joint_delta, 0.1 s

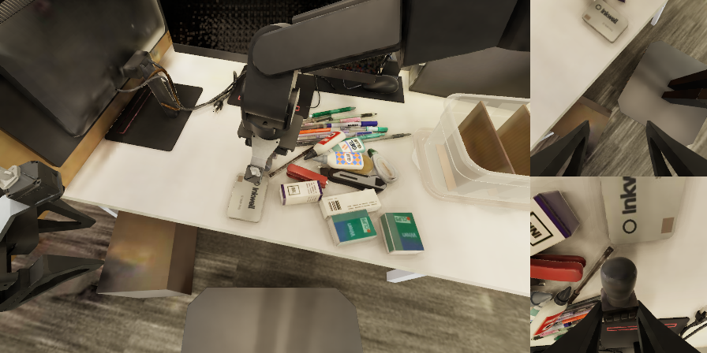R joints -88 5 110 -88 -24 65 37, 517 14 70, 23 -3 -97, 29 96 4, 32. L joints -38 -68 27 145 72 -19 -68, 292 243 171, 24 -43 -87, -87 -50 0, 56. Torso joints 100. Base. Camera 219 26 461, 50 0 -87, 0 -100 0

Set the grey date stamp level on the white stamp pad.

R500490500461447465574468 L500500500500500500500501 B500500500
